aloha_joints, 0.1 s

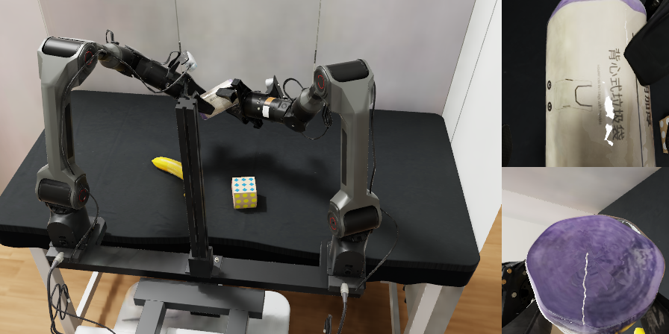R joints 26 108 -49 -45 -50 94, 366 11 187, 47 86 -21, 19 -33 -93, 54. L joints -10 109 -68 -69 56 98, 368 63 175, 12 -81 -57, -92 -31 24, 100. Camera -767 -181 979, 74 8 -67, 11 -99 0
[-0.182, 1.905, -1.187, -1.209, 0.981, 1.705, 1.00, 0.461, 1.889, -0.850, -0.792, -0.878, 1.641, 0.54]

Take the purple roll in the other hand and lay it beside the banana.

[-0.203, 1.917, -1.188, -1.226, 0.964, 1.717, 1.00, 0.461, 1.889, -0.850, -0.792, -0.878, 1.641, 0.14]
